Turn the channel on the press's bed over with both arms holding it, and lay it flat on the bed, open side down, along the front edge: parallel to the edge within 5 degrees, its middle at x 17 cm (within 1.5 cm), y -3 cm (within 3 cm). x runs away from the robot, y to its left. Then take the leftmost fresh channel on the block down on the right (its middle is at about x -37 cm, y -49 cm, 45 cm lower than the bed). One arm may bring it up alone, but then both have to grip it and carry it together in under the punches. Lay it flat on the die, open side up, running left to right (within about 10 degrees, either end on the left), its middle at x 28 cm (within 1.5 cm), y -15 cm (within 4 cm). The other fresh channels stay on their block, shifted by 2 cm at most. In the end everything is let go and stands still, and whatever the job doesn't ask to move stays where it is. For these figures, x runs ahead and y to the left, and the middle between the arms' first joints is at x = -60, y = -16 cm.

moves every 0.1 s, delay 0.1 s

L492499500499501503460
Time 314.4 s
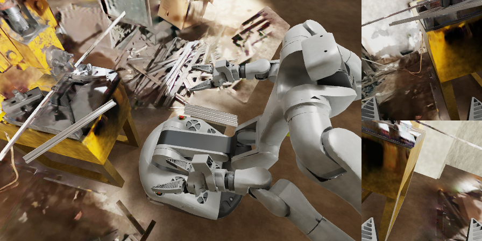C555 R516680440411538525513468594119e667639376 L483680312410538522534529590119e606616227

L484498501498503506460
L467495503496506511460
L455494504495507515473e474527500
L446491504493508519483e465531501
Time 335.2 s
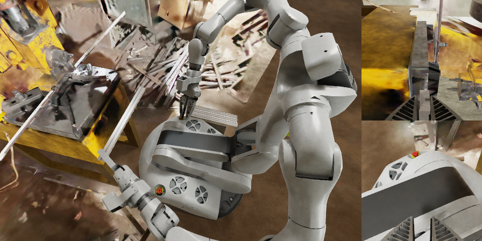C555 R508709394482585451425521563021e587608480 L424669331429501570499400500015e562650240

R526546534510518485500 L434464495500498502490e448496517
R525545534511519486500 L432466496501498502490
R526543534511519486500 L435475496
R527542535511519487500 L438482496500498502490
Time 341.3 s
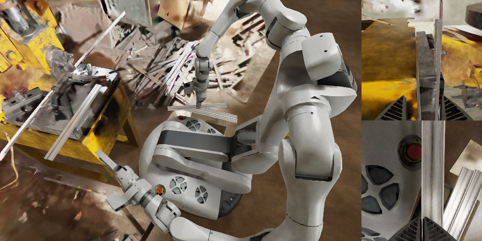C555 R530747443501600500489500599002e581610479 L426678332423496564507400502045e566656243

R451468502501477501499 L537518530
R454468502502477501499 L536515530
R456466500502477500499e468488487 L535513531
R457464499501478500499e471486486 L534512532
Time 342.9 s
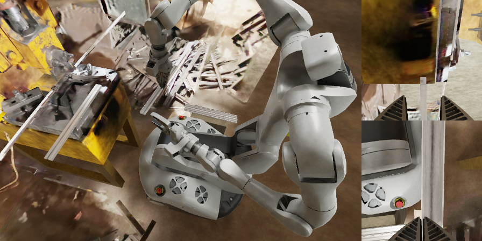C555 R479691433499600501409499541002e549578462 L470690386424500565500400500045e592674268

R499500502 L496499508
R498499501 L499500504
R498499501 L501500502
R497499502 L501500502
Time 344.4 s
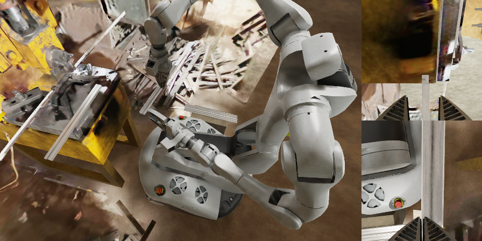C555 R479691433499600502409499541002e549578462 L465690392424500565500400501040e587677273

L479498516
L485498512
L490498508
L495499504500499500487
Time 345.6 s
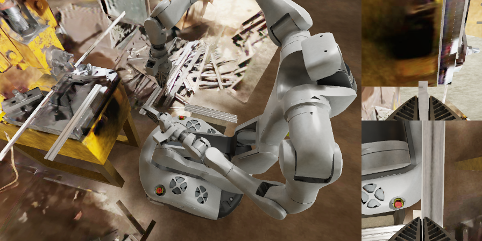C555 R479691433499600502409499541002e549578462 L457690399424500566500400500013e579679280

hold
R500500500500500500519
R500499500500500500519
R499492499500500500514 L499498498
R498486497 L499496498
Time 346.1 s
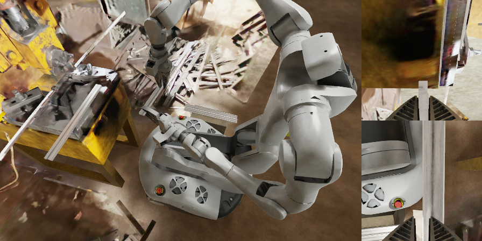C555 R479691433499600501409499541018e549578462 L457691399424501565499400501013e580679280

R499475488500498501500 L495489487500499500490
R501467479500496501500 L492484478500497498490
R503464476502494509533 L490476468500496497490
R503465477505493516533 L488471461500496497490
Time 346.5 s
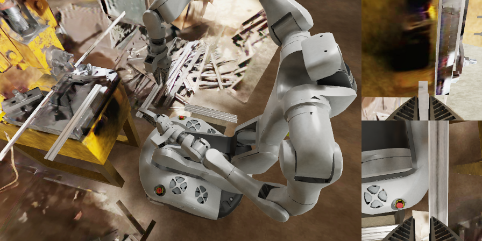C555 R478681428496600502407495537027e551573461 L453686391422503562498400502013e581678277

R502468484505493520517 L488470461500496497490
R498472490505492522500e527499518 L489472465499496497490
R496476493505493523500 L490473467499496497490
R496479494505493523500 L490473468500496498490
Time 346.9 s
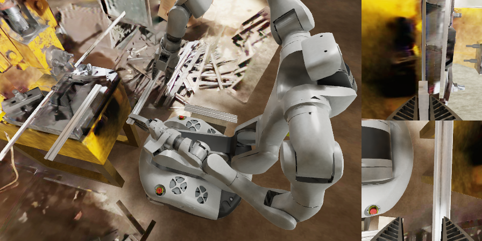C555 R476667421465593508410464525051e561570467 L447675374417508556492400503013e583676271

R495481495504493523500 L489473468500496498490
R493482495503493523500 L489474468500496497490
R492484496503493523500e526516515 L489473469500496498490e499499498
R492486497502493523500e527519514 L488472470500496498490e497500500
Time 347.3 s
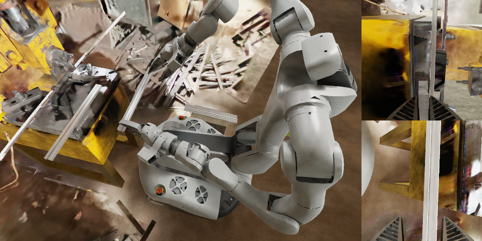C555 R471658420434575509427433513051e570576474 L442666359414513550488401504013e583675268

R488482495501493525500 L489473472500497498490
R486481495501493526500 L489471473500497499490
R488489496500494522500 L490473475500497499490
R488491495499494521500e521518505 L490474475500497499490
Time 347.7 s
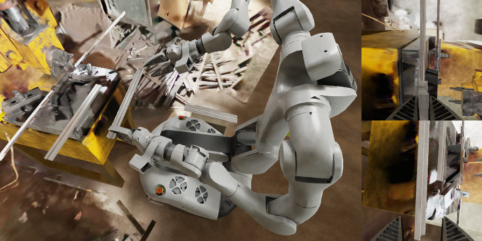C555 R465649420411545504455411504051e581587479 L437657346412517544483401504013e581675266

R487492496499495518500e510507502 L492478480500497499490
R485489497500496515500 L493481485500498499490
R487496497500497510500 L495486490
R491505498499498505500 L497489494501499501490
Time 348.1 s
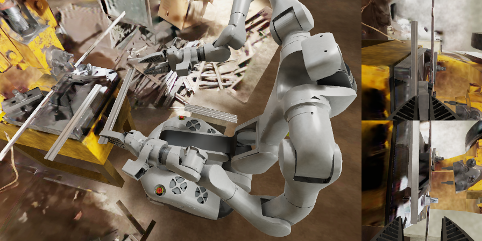C555 R459644419402520498480402502051e586592480 L433651337411519541481402504013e577674265

R496505498 L500494499
R500505498 L500496501e496497494
R501503498 L500497502e496497494
R501502498 L501497502
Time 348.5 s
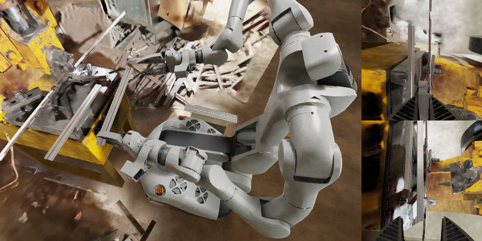C555 R457645419402517497483402502051e584594480 L433649336410519539481402503013e576674264

R501501498 L501497503
R500501498 L501497503
L501498502
L501499502
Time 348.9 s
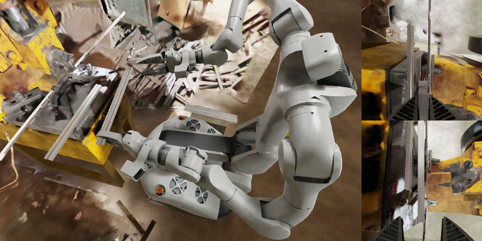C555 R457645419402517497483402502051e584594480 L433649336410518540481402503013e575673263

hold
hold
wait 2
R496501500500500500493
R491502500500500500493
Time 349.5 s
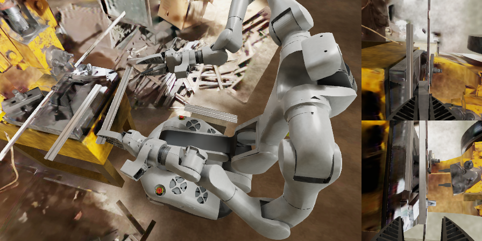C555 R457645419402517496483402502049e584594480 L433648336410518540481402503013e575673263

R483504499
R477507499
R477509499
R479510498e485511497
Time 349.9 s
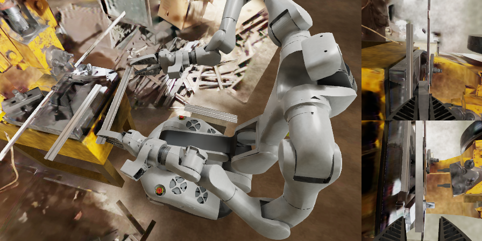C555 R449645419401516497484401502043e578594479 L433648336410518540481402503013e575673263

R485508498e490511498
R491509501
R495504501501500499484
R498501499500500500484
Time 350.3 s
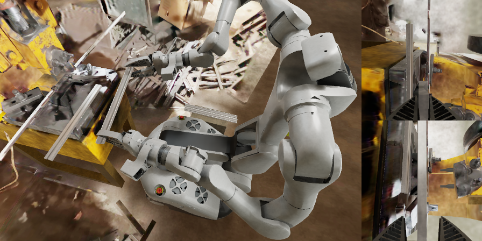C555 R443647418402517497483402502039e574597478 L433648336410518540481402503013e575673263

R500500499500500500467
R500500500500500500474
R500500500500500500489
R500500500500500500489
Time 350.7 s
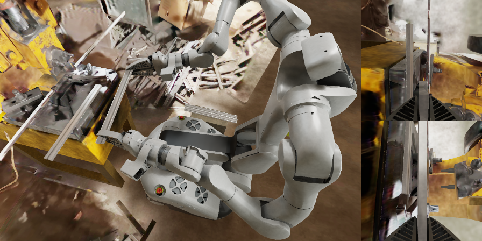C555 R443648418402517496483402502012e573597478 L433648337410518540481402503013e575673264

R500500501500500500489
hold
R495501502 L493501502
R489501504 L487501504499501500490
R480500509501502500490 L476500509499502500490
R474499513 L467500513
R468499519500503500490 L457497520500503500490e450493504
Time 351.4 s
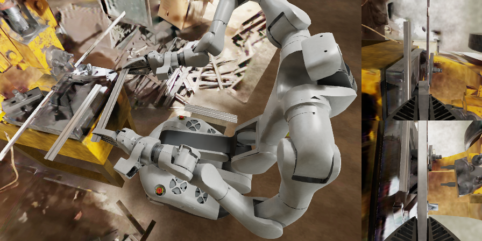C555 R437648421402517498483402502012e571597477 L426649340411518542481402503013e568673264

R464495522500504500490 L451492523500504500490e443488505
R464489524500504500490e491503496 L449485525499504501490
R465485527500504500490e493503497 L450480528499504501490
R465483528500504500490 L450477529500504501490
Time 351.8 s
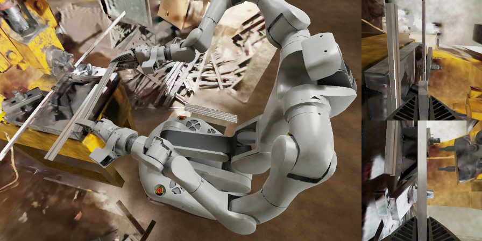C555 R423645431402518504482402503012e566597475 L408647350414519546481402504013e547669268

R462481526500503501490 L450477527500503501490
R459485521 L450481521
R457489516 L451485516
R462493511 L458491510
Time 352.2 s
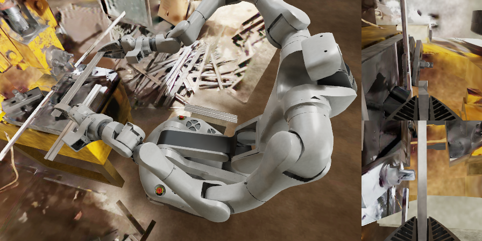C555 R408640441402518507482402504012e561596473 L389641361415519550482402505013e528661276

R467496507500500500490e482511490 L464493506e474479509
R474503504e485515491 L472501504
R480513503 L478508502
R487519502 L485515501
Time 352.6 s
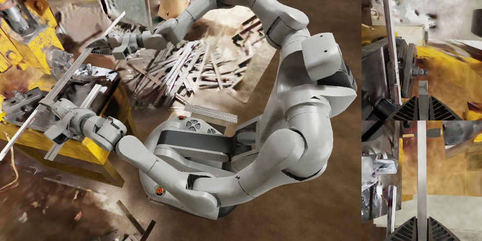C555 R395639445402518508483402504012e555599469 L376640365415518550482402505013e519654280

R491520501 L489518501
R492521502 L490519501
R491520502 L489519501
R486516502 L485514502
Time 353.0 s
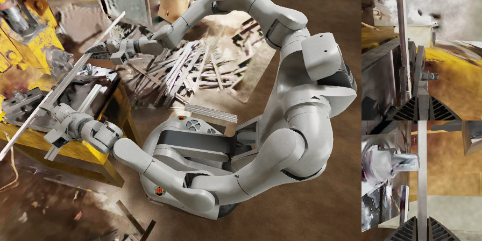C555 R391647446402518507482402504012e551604467 L372648366415518550482402505013e517653281

R482512503 L481510503
R486510502 L485508502
R493511501 L491510500
R497507501e499510497 L496506500
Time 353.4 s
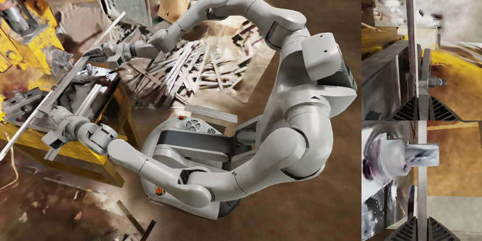C555 R385652447402518507482402504012e547608464 L367653367415518550482402505013e514651283

R499502500e500507499 L498501499
R501502501
hold
hold
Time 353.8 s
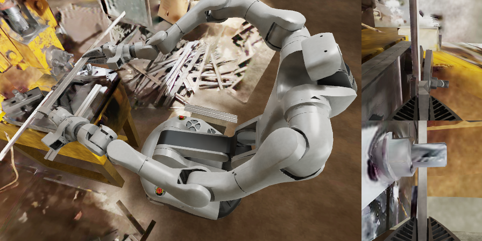C555 R385653447402518507483402504012e547610463 L366653367415518550482402505013e514650284

R500501500500501500540 L499501500500501500540
R500501500500501500540 L499501500500501500540
R500501500500500500531 L500501499500500500530
R500499499500500500508 L500499499500500500506
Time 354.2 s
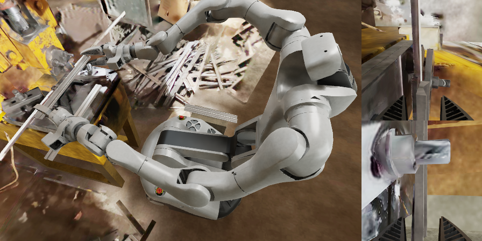C555 R385654447402518508482402504047e547610463 L366654367415518550482402505048e514650284

R504499498 L504499498
R508499497 L509499497
R516498499 L517502496
R522498499 L523503494
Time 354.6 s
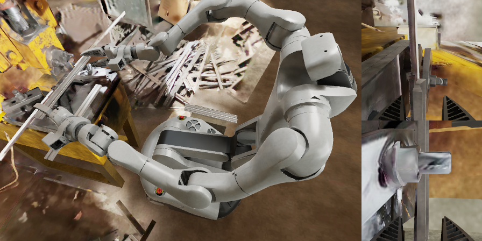C555 R387654445402518507482402504051e549610464 L368653367415518550482402505051e516652282

R531499498 L531504492
R536498496 L536504491
R538494496 L539501491
R539490496e527500516 L540497491
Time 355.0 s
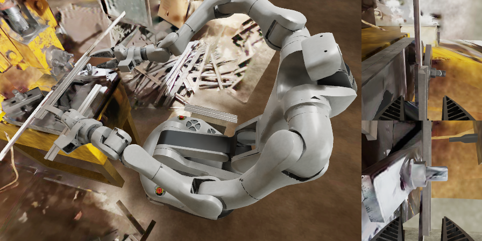C555 R400653441402518507482402504051e556607470 L380651363415518550483402505051e524659277

R534488497e525502514 L536495492
R530491499 L532495494
R525493498 L526495495e518511496
R520491499 L521496496e515509498
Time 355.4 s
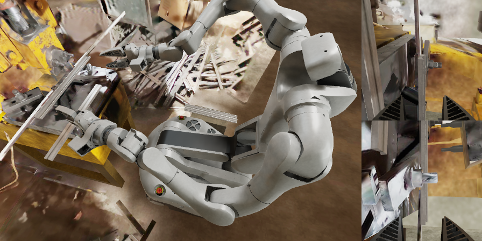C555 R413649438402518507482402505051e564607474 L394648359415518550482402505051e533664273

R514492500 L515498499
R510494501 L511499499
R505497502 L506500498
R502499503 L502501499
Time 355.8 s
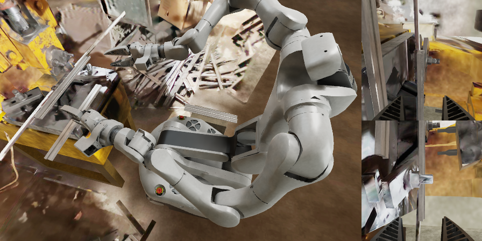C555 R418647437402518507482402505051e568606476 L399646359416518550482402505051e537666272

R501499503 L500502499
R501500502
R500500502
R500500502
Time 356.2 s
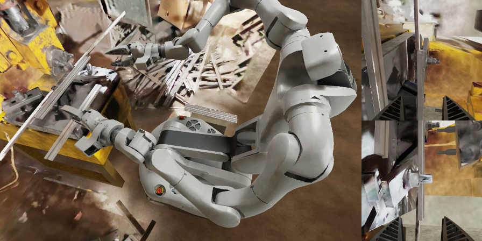C555 R419646438402518508482402505051e568606476 L399646359416518550482402505051e537666272

hold
hold
hold
hold
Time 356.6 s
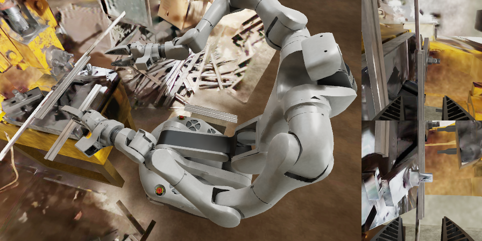C555 R419646438402518508482402504051e568606476 L399646359416518550482402505051e538666272

hold
hold
hold
hold
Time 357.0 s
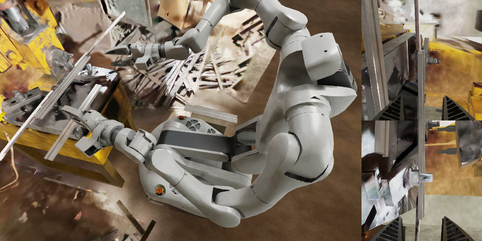C555 R419646438402518508482402504051e568606476 L399647359416518550482402505051e538666272

done
